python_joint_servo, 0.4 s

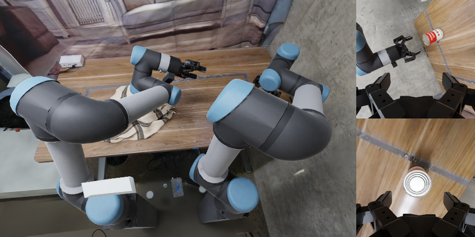R joints -221 -84 112 -119 -90 24, 461 -477 172, 1 -1 -100, -91 -42 0, 85. L joints -213 -69 106 -176 -143 146, 506 -152 320, -5 -92 -40, 38 35 -86, 85. Camera -86 -14 967, 49 -3 -87, -8 -100 -1
right.servo_j([-3.861, -1.461, 1.952, -2.075, -1.573, 0.418])
right.gripper.move(0.085)
left.servo_j([-3.718, -1.206, 1.848, -3.063, -2.493, 2.553])
left.gripper.move(0.085)

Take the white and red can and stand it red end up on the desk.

right.servo_j([-3.861, -1.464, 1.948, -2.070, -1.573, 0.418])
